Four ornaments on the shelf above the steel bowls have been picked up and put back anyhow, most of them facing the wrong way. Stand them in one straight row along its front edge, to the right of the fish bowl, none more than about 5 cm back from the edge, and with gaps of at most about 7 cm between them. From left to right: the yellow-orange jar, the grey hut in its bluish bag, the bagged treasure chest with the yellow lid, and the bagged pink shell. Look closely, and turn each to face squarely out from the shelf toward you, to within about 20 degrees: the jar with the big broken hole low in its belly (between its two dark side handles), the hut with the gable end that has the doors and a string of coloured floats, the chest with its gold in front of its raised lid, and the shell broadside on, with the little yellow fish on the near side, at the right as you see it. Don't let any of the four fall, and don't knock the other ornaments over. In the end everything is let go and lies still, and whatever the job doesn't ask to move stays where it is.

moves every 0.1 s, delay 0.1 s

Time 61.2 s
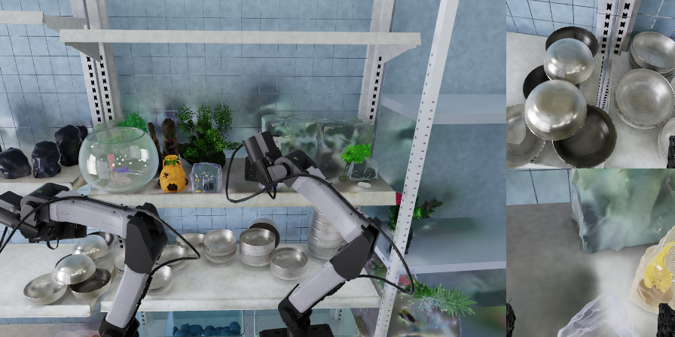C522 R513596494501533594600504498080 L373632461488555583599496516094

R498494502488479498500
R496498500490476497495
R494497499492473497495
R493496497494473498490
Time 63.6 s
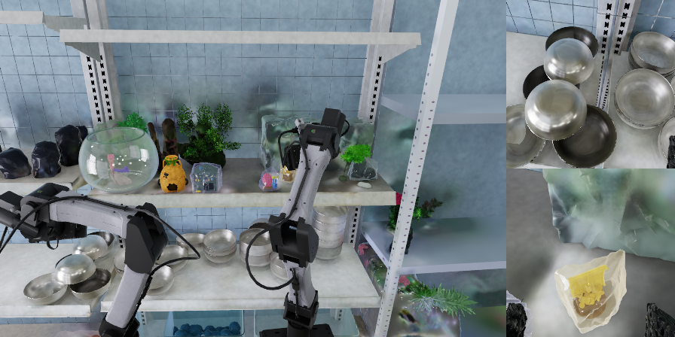C522 R532594498466548581592501539068 L373632461488555583599496516094

hold
hold
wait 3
R495503508503495502500
R490506515506489505500
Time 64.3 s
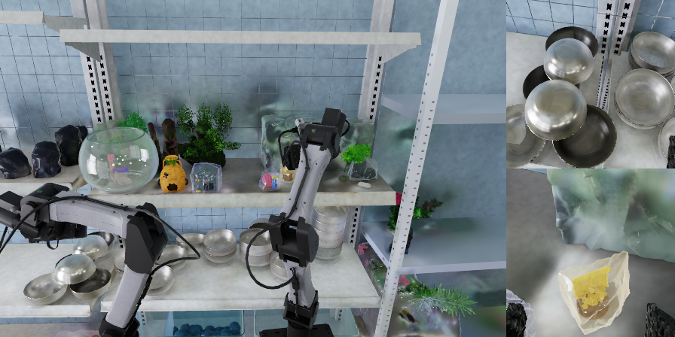C522 R532594498464548580592502539068 L373632461488555583599496516094

R488513525509485506500
R488514532512482505500
R488511528515483503500
R487507523517484501500
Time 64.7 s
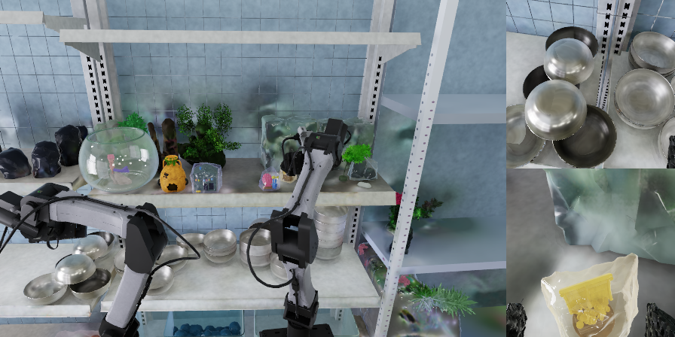C522 R530603506451543576586511550068 L373632461488555583599496516094

R488505515516487499500
R489502509515489498500
R491499504513492497500
R493500503511495496500
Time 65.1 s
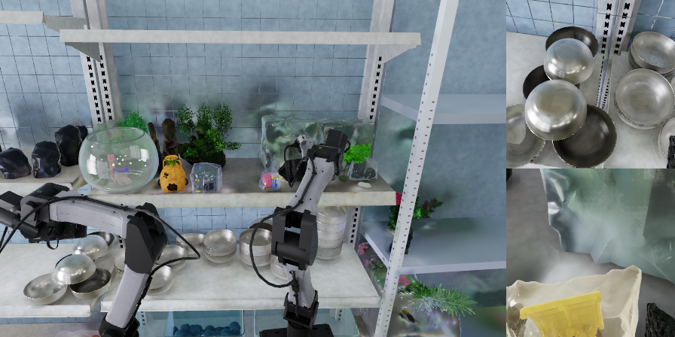C522 R529608510443536574581508558068 L373632461488555583599496516094

R494498501508496496495
R495497501506497497495
R495496500505497498490
R495496500505497498490
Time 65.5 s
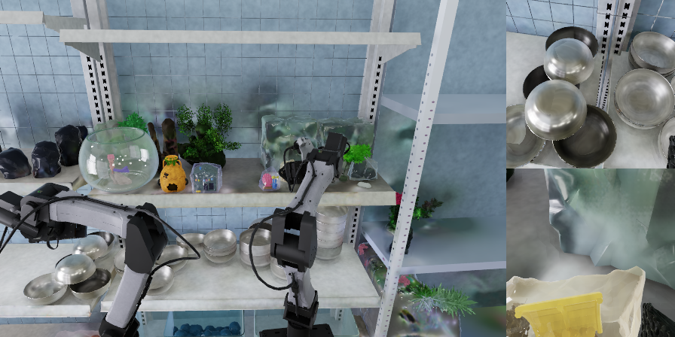C522 R529608511443534575581505559060 L373632461488555583599496516094

R494497500505497498490
R495497500504498498490
R495498499503498499490
R497499499502499499490
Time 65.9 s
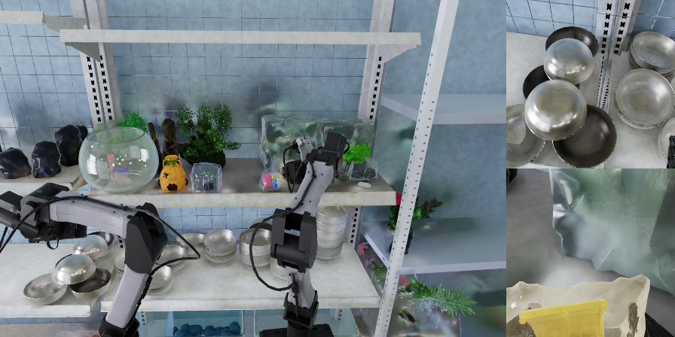C522 R528607511442533575580502560045 L373632461488555583599496516094

R498500499501499500490
R499501500500500500490
R500501500500500500490
R500501500500500500490
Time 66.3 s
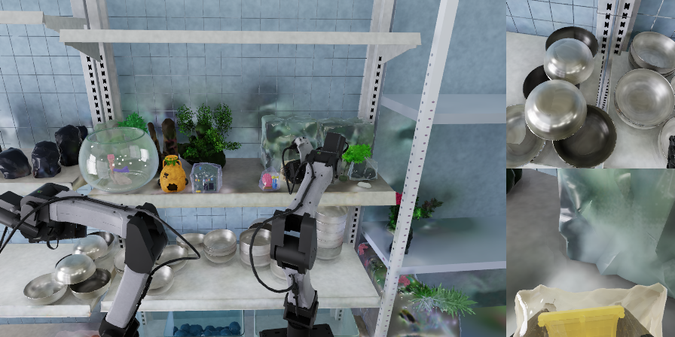C522 R527607511442532575579501561031 L373632461488555583599496516094

R500501500499500500490
R501501500499500500495
R501501500499500500495
R500501500499500501495
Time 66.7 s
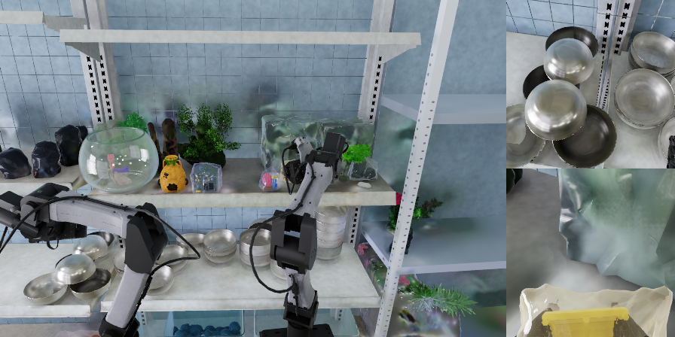C522 R527607511442532575579500561031 L373632461488555583599496516094

R500501500499501501505
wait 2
R502497501498502500500
R504493502498503499500
R506484503497507497500
R507476505497510496500
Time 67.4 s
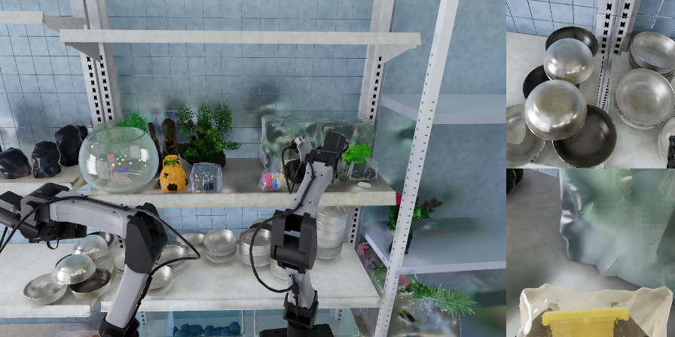C522 R527605511442532575579500561031 L373632461488555583599496516094

R504471504496516495500
R501469504494521496500
R497473502494524497500
R497477502494527499500
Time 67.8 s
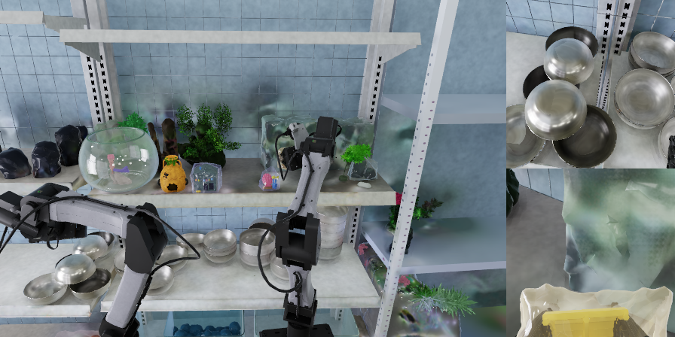C522 R523593510451534580584494554031 L373632461488555583599496516094

R498486502494527500500
R499488500495528500500
R501489500498528500500
R502489500499528501500
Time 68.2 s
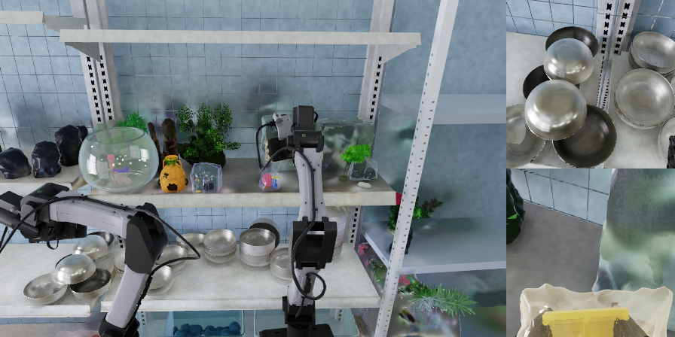C522 R513589508461539584590496543031 L373632461488555583599496516094

R505491500500528501500
R505489498502528501500
R504491498504528501500
R504494499504528501500
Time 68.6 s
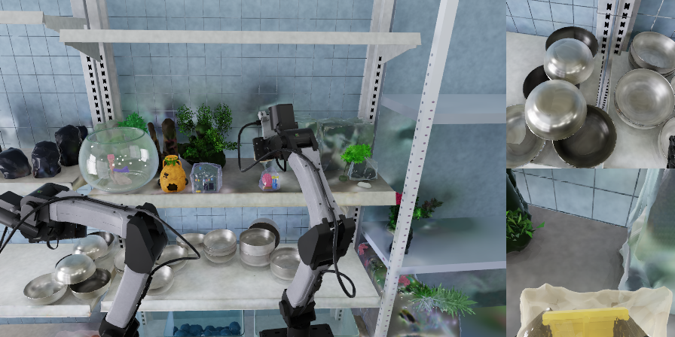C522 R506589505472540587595497532031 L373632461488555583599496516094

R504497498505529501500
R503500498506530501500
R500506495507530501500
R499513493507530501500
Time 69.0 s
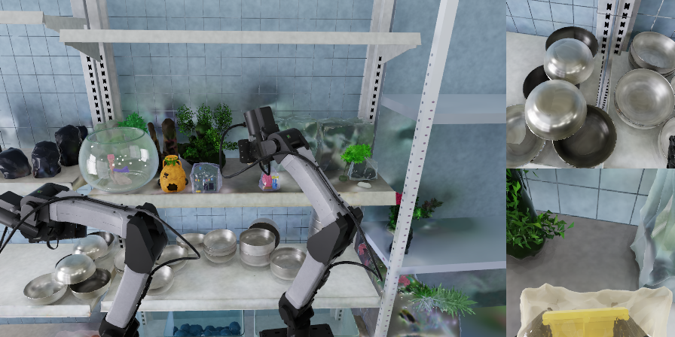C522 R498589500483537591598497520031 L373632461488555583599496516094

R501521492508529501500
R502525491508527501500
R507526494508523501500
R508523496508519501500
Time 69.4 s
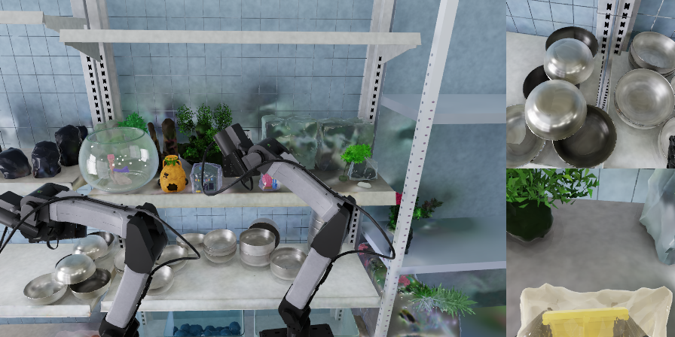C522 R491600496496536593600497506031 L373632461488555583599496516094

R510518499506514501500
R510511500505510502500
R513501501506508503500
R513499501506507502500
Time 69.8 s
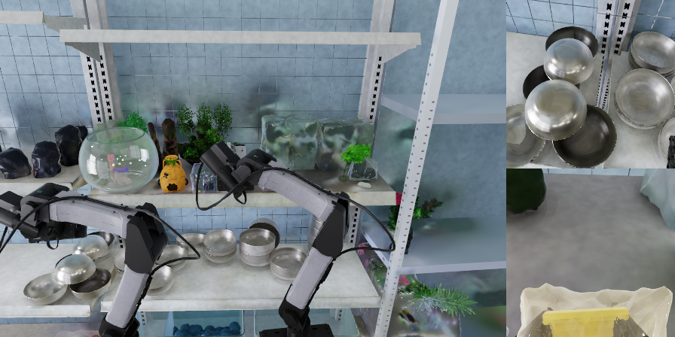C522 R491607495501536593600499500031 L373632461488555583599496516094

R511498501505506500500
R510498502504506498500
R509498502504506497500
R509498502503506497500
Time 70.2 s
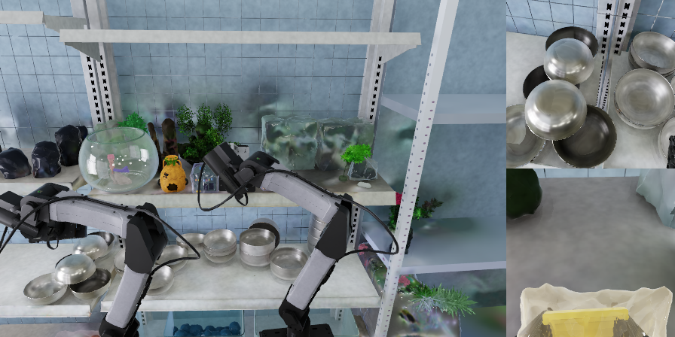C522 R491607495500535594600501499031 L373632461488555583599496516094

R509499502503506497500
R509498502503506497500
R509499502503505497500
R507499501503504497500
R505499501502503497500
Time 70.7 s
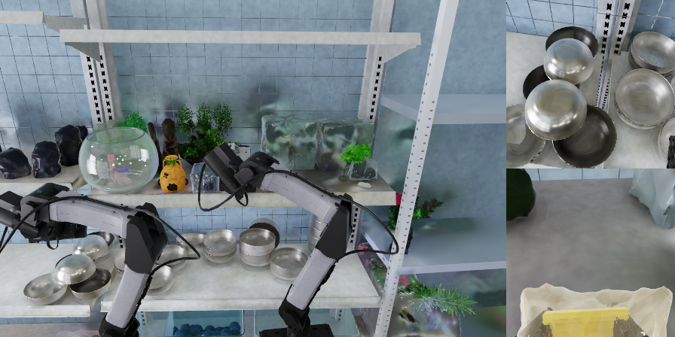C522 R493607495504533594600500496031 L373632461488555583599496516094

R503498500
R501499500
hold
hold
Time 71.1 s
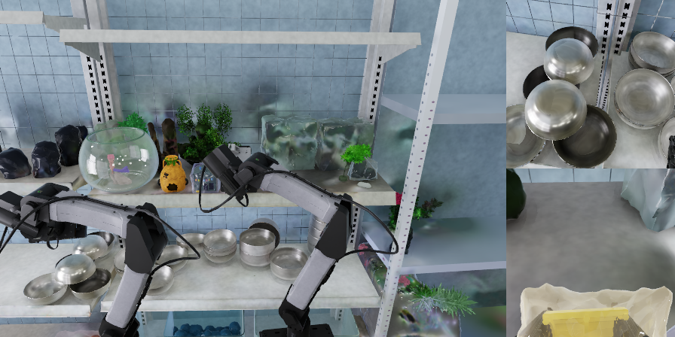C522 R494607495506532595600498494030 L373632461488555583599496516094

hold
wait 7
R499499500500500501536
R499499500500500501536
R500499500500500501522
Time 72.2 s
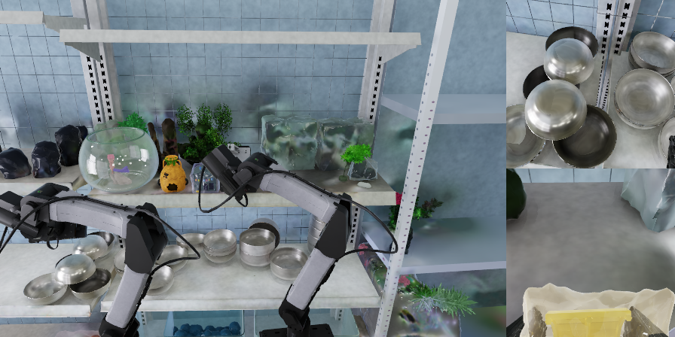C522 R493607495506532595600498494065 L373632461488555583599496516094

hold
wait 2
R502495496
R502492493501499500500
R502488486501497500500
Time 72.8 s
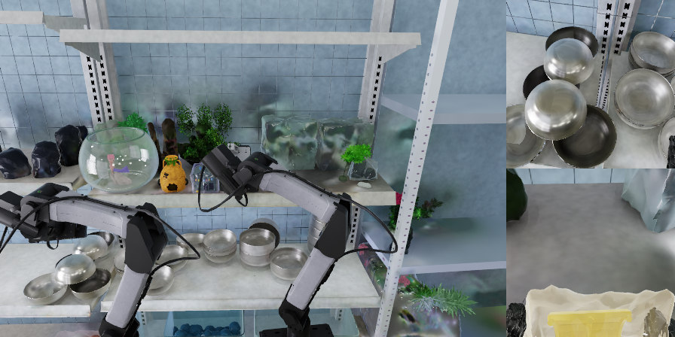C522 R493605494505532595600500495066 L373632461488555583599496516094

R502488482501496498500
R508484475498492498500
R515481470496488498500
R529476469496482497500
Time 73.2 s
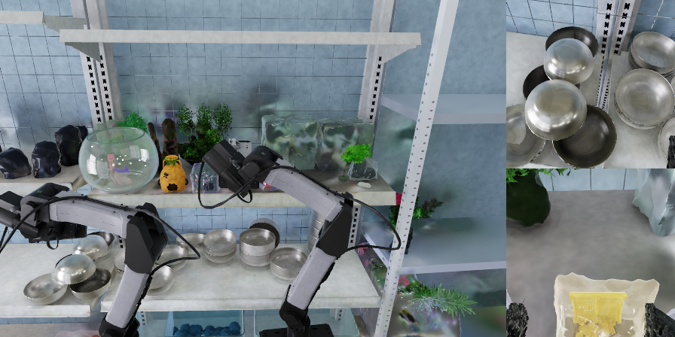C522 R493598487494532595600503505066 L373632461488555583599496516094

R541475469497477496500
R533472472499473496500
R516469473501469496500
R489471475503467494500
